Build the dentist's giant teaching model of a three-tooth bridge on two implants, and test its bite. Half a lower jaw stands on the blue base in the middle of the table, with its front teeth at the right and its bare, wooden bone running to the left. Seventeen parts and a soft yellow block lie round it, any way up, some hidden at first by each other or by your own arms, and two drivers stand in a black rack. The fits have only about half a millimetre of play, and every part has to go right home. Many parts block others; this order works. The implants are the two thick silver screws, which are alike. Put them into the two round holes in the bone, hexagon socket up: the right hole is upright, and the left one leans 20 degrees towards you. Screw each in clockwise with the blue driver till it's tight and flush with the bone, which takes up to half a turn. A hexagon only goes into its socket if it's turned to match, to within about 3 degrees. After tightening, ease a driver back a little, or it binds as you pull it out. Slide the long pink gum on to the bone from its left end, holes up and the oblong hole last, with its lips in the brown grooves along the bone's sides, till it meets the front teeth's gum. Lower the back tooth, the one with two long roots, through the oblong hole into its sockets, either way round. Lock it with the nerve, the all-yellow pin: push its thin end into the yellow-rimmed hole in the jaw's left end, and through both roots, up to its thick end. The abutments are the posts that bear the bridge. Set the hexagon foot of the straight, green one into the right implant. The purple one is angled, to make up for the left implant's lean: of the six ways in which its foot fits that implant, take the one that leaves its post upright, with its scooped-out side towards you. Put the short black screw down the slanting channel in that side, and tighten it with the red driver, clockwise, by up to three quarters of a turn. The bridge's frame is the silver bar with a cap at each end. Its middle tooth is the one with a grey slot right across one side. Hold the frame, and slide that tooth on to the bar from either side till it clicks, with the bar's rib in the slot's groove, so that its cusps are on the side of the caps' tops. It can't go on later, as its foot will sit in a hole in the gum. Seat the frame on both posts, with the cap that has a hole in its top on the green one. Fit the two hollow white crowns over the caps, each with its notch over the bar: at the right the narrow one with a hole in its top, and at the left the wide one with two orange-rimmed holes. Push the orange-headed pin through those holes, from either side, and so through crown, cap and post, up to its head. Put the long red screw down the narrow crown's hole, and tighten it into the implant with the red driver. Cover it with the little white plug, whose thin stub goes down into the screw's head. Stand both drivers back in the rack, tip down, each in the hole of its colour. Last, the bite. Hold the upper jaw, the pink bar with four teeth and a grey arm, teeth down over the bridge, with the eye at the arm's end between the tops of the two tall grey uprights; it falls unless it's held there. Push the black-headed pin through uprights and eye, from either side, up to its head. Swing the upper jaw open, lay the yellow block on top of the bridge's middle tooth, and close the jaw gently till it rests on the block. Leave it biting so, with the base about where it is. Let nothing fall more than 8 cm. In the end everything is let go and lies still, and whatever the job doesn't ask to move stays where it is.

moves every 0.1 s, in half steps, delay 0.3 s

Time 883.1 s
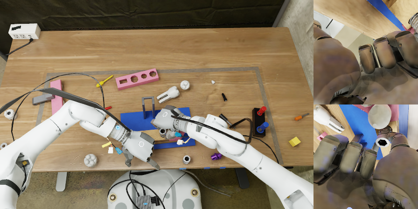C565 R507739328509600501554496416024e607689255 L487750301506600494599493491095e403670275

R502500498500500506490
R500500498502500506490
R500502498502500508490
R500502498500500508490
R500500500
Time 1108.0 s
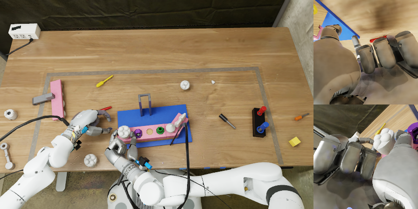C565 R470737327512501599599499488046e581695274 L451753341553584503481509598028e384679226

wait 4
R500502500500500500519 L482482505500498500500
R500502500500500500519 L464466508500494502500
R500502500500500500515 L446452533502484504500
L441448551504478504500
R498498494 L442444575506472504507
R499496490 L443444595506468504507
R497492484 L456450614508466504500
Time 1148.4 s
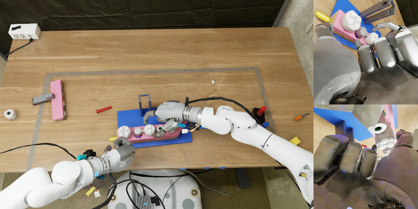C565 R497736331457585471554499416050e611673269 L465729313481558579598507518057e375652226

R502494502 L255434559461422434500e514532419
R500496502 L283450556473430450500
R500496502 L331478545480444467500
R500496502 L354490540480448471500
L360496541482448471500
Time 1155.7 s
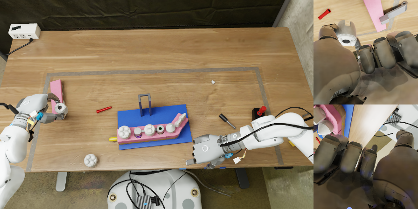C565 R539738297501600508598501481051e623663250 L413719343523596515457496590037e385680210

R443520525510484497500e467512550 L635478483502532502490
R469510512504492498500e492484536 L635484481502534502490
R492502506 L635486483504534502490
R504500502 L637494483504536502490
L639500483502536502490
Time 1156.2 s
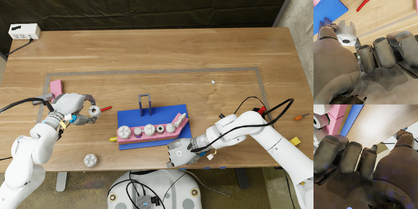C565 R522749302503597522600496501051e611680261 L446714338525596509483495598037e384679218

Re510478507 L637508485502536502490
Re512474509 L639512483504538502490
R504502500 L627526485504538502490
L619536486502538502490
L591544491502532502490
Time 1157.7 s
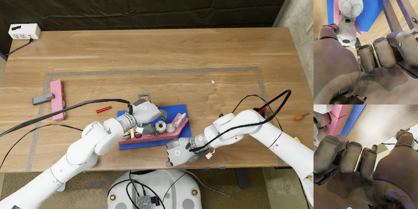C565 R522749303504597523600496502051e613672265 L502729331522598499541492591037e398690245

L500512500
L498514500
L498516500
L498518500
L498514498
L500508498
L500504498
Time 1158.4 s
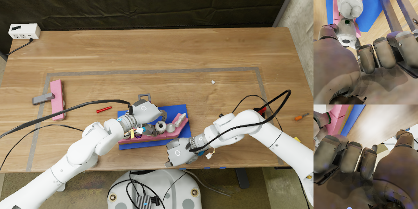C565 R522749303504597523600496502051e613672265 L502731331522598500541491591037e398690245

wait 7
L500504502502500498490
L502510502
L500514498
L498512496
L500508498
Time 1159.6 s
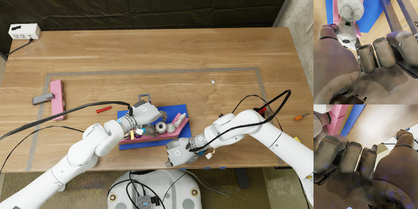C565 R522749303504597523600496502051e613672265 L502733331523597500541490591037e398691245

L498508496
L498508496
L500508498
L500508498
L500506500
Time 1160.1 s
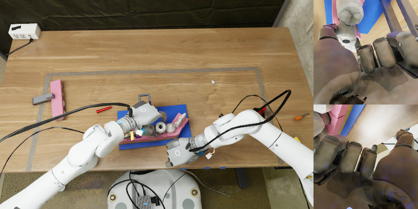C565 R522749303504597523600496502051e613672265 L502734331523597501541489591037e398691244

L500506502
L500508502
L500506502
L498506502
L498504502496500500490
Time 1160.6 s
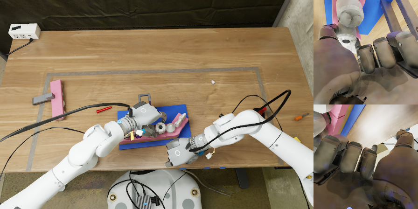C565 R522749303504597523600496502051e613672265 L502735332523597501541490591037e398691244

L498502502492500500490
L498500502492500500490
L498500504492500500490
L498500504492500500490
L500502506494500500490
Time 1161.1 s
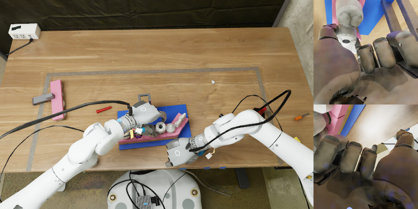C565 R522749303504597523600496502051e613672265 L502735332524597498541492591037e398691245

L500504506494500500490
L500506504494500500490
L500506502
L500506500
L500506500
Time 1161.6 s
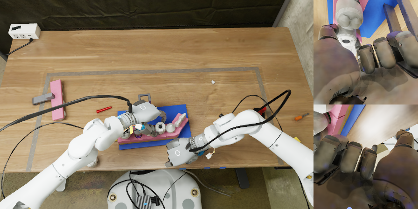C565 R522749303504597523600496502051e613672265 L502737332524597491541498591037e399691247

L500508500
L500508500
L500508500
L500508500
L500508498
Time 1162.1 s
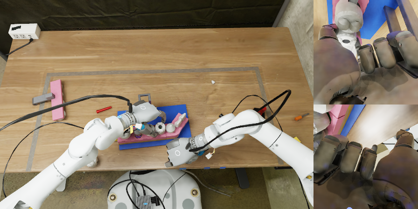C565 R522749303504597523600496502051e613672265 L502738332524597491541499591037e400691248

L498506498
L498504498
L498502498
L500500498
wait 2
L498504498
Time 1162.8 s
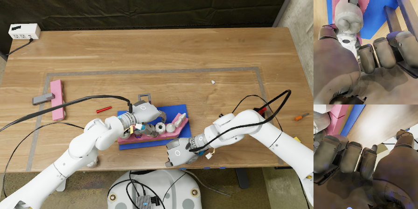C565 R522749303504597523600496502051e613672265 L502739332524597491541498591037e400691247

L498508498
L500500500
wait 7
L500502500500500500518
L500502500500500500518
L500500500500500500515
hold
hold
hold
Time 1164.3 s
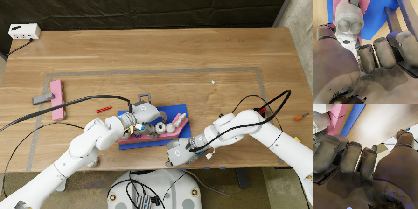C565 R522749303504597523600496502051e613672265 L502739332524597490541499591046e400691247

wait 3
L500494502
L498490502
L498482502
L494478504
L494468506
L492460506
L476454499
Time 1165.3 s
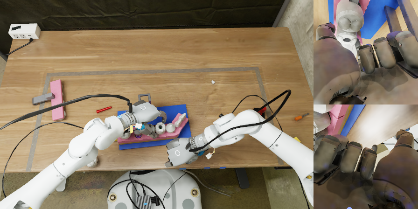C565 R522749303504597523600496502051e613672265 L502738332524597490541499591049e400691248

L458454492
L433456482
L417456476
L395460470502506502500
L382464466502512502500
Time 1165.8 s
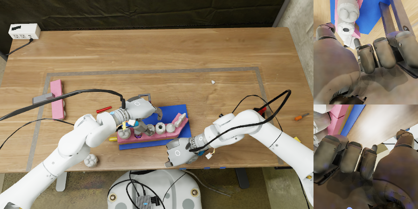C565 R522749303504597523600496502051e613672265 L496727331525596490541499591049e394685246

L368480465502512506518
L362492467500512506518
L364512461498512506509e473428450
L364524461500512506500e486454457
L374544459498510504500
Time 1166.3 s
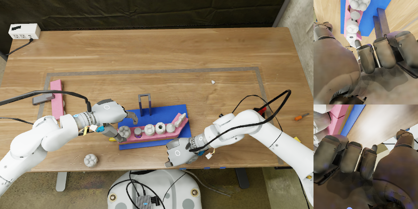C565 R522749303504597523600496502051e613672265 L474718323525596489549497587059e380668235

L378560459496510504500
L398576462496504502500e509546478
L416584469e517570475
L445582473
L463572482
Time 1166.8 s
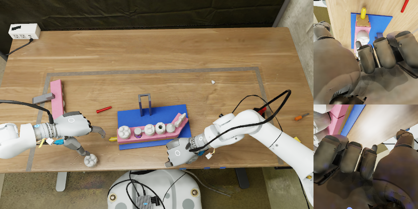C565 R522749303504597523600496502051e613672265 L443724312520597486560499580067e376656227

L486558491
L502548494
L508522498
L504506500
hold
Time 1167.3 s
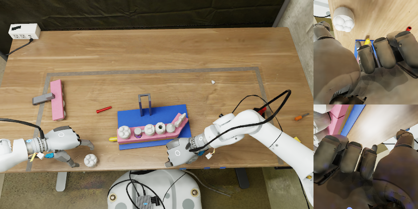C565 R522749303504597523600496502051e613672265 L429745306520597485559501581067e380670223

hold
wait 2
L506518496
L510536495502500502500
L512542493
L510540495
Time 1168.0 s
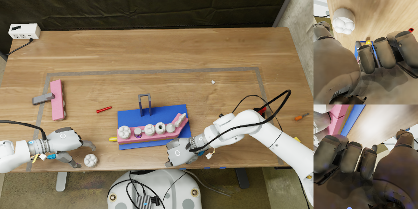C565 R522749303504597523600496502051e613672265 L430747306520597485559500581067e381673223

L508532494
L506522498
L504510500
L502504500
L500500502500500500460
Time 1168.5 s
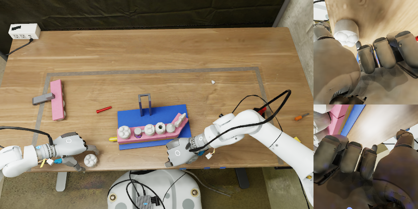C565 R522749303504597523600496502051e613672265 L432756305519597486559500581067e383678223

L500500502500500500460
L500500500500500500460
L500500500500500500460
L500500500500500500460
hold
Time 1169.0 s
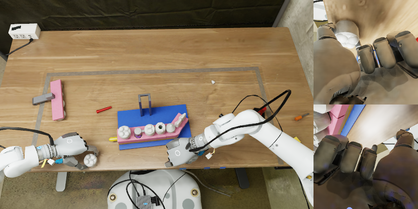C565 R522749303504597523600496502051e613672265 L432757305520597486559500581047e384678223

hold
L500496498
L500492498
L498482500e488478499
L498472502e484472499
L498464498
L498460496
L496472498
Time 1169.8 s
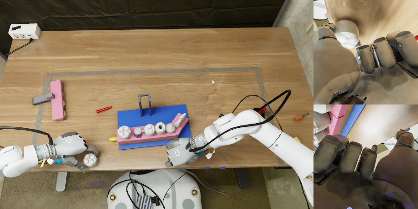C565 R522749303504597523600496502051e613672265 L432754305520597486559500581047e383676223

L496490498
L500500498
hold
hold
hold
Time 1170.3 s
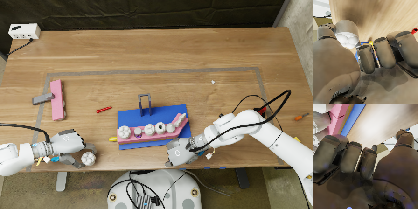C565 R522749303504597523600496502051e613672265 L432748305520597486559500581047e380672222

L512476507
L521454513
L535432520
L545424524
L560414531500496500490e498494504
L570408538496490500490e502506506
L586408547496486498490
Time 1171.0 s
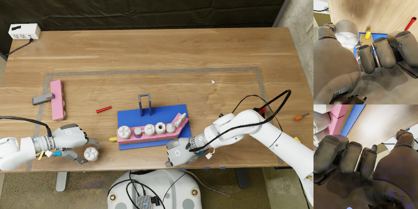C565 R522749303504597523600496502051e613672265 L438738308521597485558500581047e379668223

L593414551496486498490
L605434554492484498490
L613452558492482498490e531554566
L609490554496488496490e544566568
L604520548500496496490
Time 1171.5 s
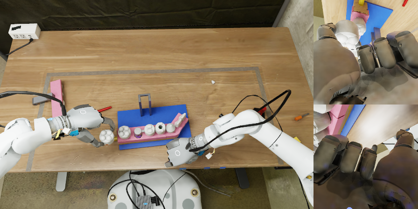C565 R522749303504597523600496502051e613672265 L454720317523596482549504587047e379668226

L573550530
L549560519
L521556511
L510546503
L502524500
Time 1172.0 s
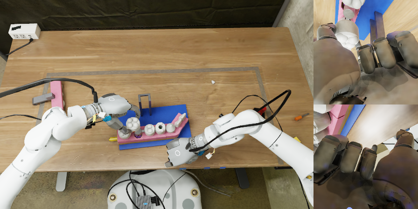C565 R522749303504597523600496502051e613672265 L477721330525595481540508591047e388681240

L500510498
hold
hold
hold
L500508500
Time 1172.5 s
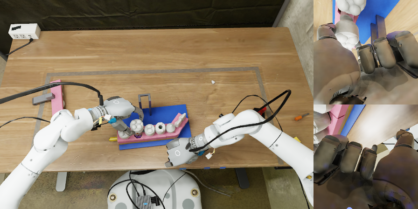C565 R522749303504597523600496502051e613672265 L480729331526595481541508591047e391685241

L500514500498498500490
L502514498
L502516498
L502516500498498502490
L500514498
L502506498
hold
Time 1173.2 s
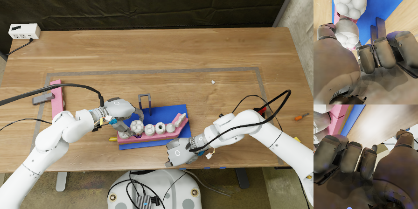C565 R522749303504597523600496502051e613672265 L480732331526595480540509591047e392685241

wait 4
L498502502
L498506502502500498490
L500508500
L498510498
L498510498
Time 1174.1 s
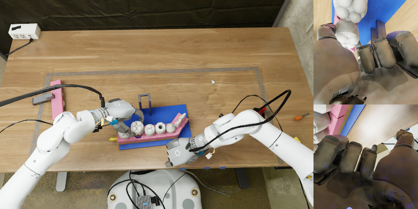C565 R522749303504597523600496502051e613672265 L480734331525595480539509592047e392686241

L498508496
L498508494
L498506494
L498504492
L498504492
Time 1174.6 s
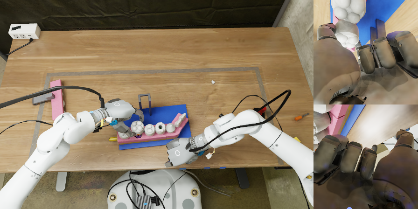C565 R522749303504597523600496502051e613672265 L480735331526595481539508592047e392686241

L498504492
L498504492
L498504492
L500504492
L500504494502500500490
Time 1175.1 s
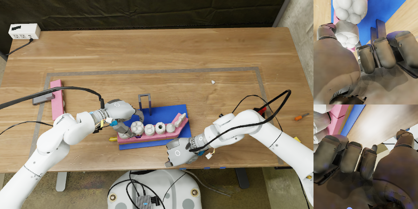C565 R522749303504597523600496502051e613672265 L480735331526595481539508592047e392686240

L500506494506500500490
L500510494506502502490
L500510494506502502490
L500510496506500500490
L500510494506500500490
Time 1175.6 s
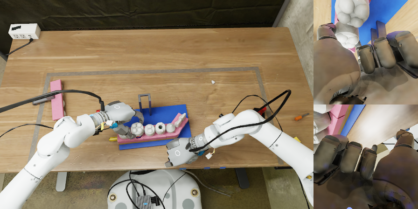C565 R522749303504597523600496502051e613672265 L480736330526595483539506592047e391686238

L500510494508500500490
L502508494508500500490
L500508496
L500506496
L500508498
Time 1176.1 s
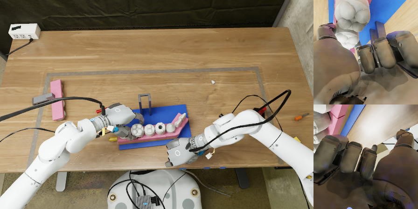C565 R522749303504597523600496502051e613672265 L480738330525596489539501592047e391686236

L500510498
L500510498
L500508498
L500508498
L500506498
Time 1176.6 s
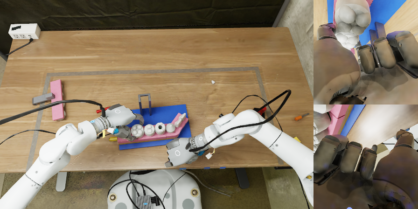C565 R522749303504597523600496502051e613672265 L480740330525596491539499592047e391687235

L500504498
L500502498
hold
L500502498
hold
hold
hold
hold
L500500500
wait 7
R518480507506510498482 L500500500500500500517
R535460514510520497482 L500500500500500500517
R563448519512528493494 L500500500500500500514
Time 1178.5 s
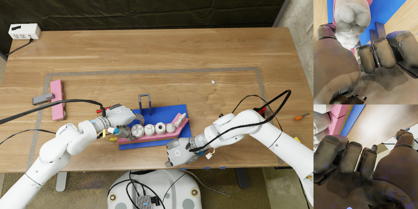C565 R522749303504597523600496502051e614671264 L480740330525596491539499592047e391687235

R579442522515534489500
R599440527517538487500 L500494502
R611438530519540487500 L498490502
R623452527517540485500 L496482502
R637450525517548487500e499598366 L494476504
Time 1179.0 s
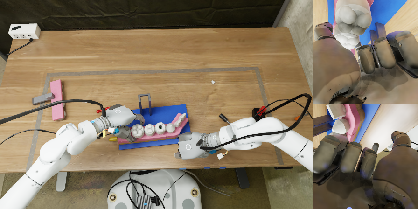C565 R534736309513594531597493478034e623659254 L480740329525596490539500592057e391687235

R674442541521562487500e494614351 L492466506
R710442549525572487500e490602347 L492458506
R730454550525574487500e486584357 L494468508
R718472542521568487500e482564387 L496486506
R666492533517554491500 L498496504
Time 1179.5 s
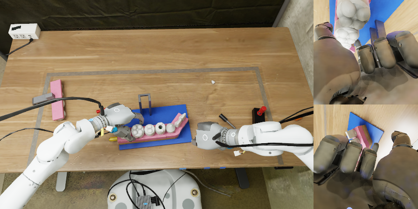C565 R548727316526589538591491460034e626661239 L480737329525596489539500592057e390686235

R624500535516540493500 L500496502
R626510541517540491500 L500496502
R624516541516540493500
R620526540512528497500
R616536540508518498500
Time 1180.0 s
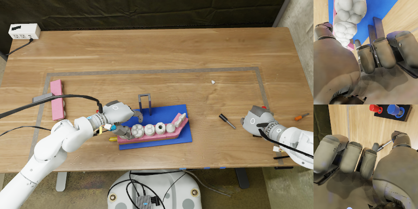C565 R596721329556576533556495417034e622677217 L479733330525596490539500592057e389685236

R616550538502510500500
R612560538
R606568536
R598572531
R577572524
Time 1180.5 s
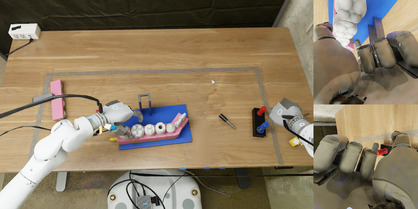C565 R627730340564571529541501409034e619681217 L479733330525596490539499592057e389685236

R563568519
R541556516
R531544512
R514522509
R506508502
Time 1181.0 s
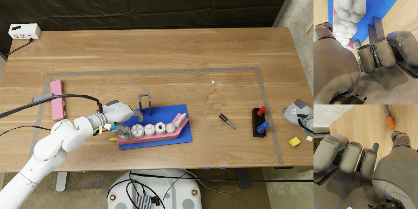C565 R646745346564572528540501408034e621678225 L479733330525596490539499592057e389685236

R500500502
hold
hold
R512514509500506498500
R521530517500512498500
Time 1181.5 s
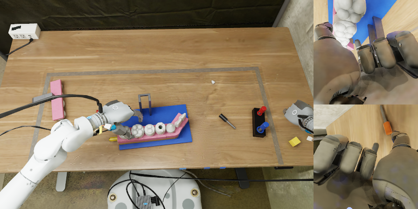C565 R650751348564572528540500408034e621678229 L479733330525596490539499592057e389685236

R521538515500508500500
R519538511
R518530509
R514522507
R506510504
R502508498
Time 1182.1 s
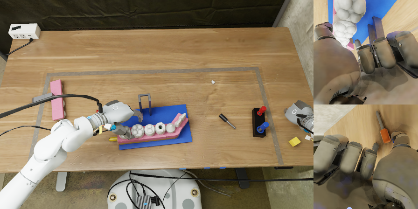C565 R655758350566571525535500407034e619680233 L479733330525596490539499592057e389685236

R500508496498500500466
R500508496498500500466
R500504498500500500494
R500504496500500500494
R500504496500500500494
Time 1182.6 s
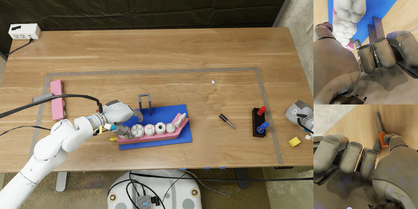C565 R656760352566571525535501406010e619680235 L479733330525596490539499592057e389685236

R500504496
R498504498
R498500498
R500496498
R500484498
R500474498
R502460500
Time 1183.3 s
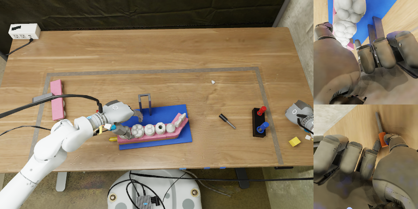C565 R656760352566571526536501407010e619680235 L479733330525596490539499592057e389685236

R502456498
R502470500
R502490500
hold
hold
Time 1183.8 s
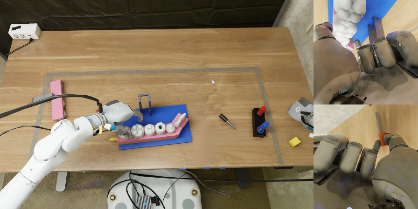C565 R656752351566571526536501407010e621678233 L479733330525596490539499592057e389684236

hold
R478484491500494500494 L500476500
R459468484502486498494 L500452500
R437452477504478496494 L498450502484494493500
R422450468504476496494 L496462500467490488500
R402450459504472498494 L492470504459486486500
R393452450504470498494 L492472506455484484500
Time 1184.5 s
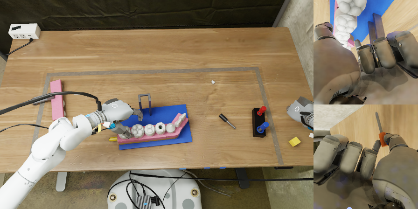C565 R650747350565570531542502409010e622676229 L479727329526596487538502592057e389683237

R385458446504470500494 L492478504451484483500
R383462446506472500494 L492482502449484483500
R381468446506472502494 L492486504453484485500
R379470445504472502494 L494492502455484486500
R381474446504474504494 L496496500461486486500
